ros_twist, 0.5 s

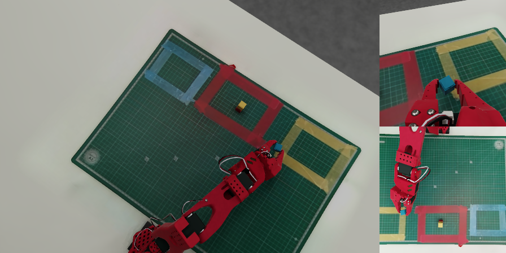R 346 -94 71, 78 -23 -58, -28 -96 0, 20. Camera 158 17 764, 15 11 -98, 59 -81 0

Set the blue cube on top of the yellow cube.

twist: {linear: {x: 0.035, y: 0.113, z: 0.023}, angular: {x: -0.01, y: -0.04, z: 0.33}}
gripper: {position: 0.009}
